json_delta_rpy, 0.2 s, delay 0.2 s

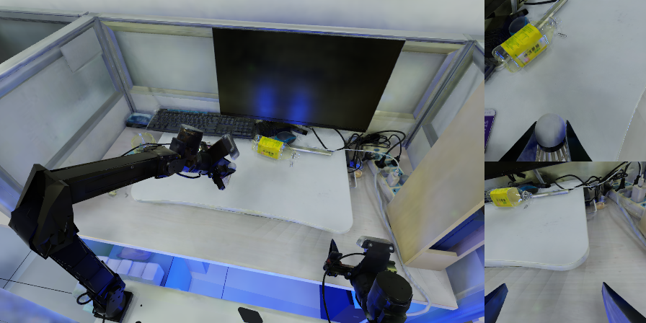R 227 -268 51, 93 16 -33, 11 -98 -18, 88. L 389 83 103, 52 -58 -62, -81 -57 -15, 25. Camera -93 -57 686, 65 14 -74, 20 -98 -1

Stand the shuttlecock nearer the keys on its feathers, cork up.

{"left": {"position": {"x": 3.4, "y": -7.3, "z": 0.3}, "rotation": {"roll": -6.8, "pitch": -3.6, "yaw": 2.6}, "grip": 0.27}}
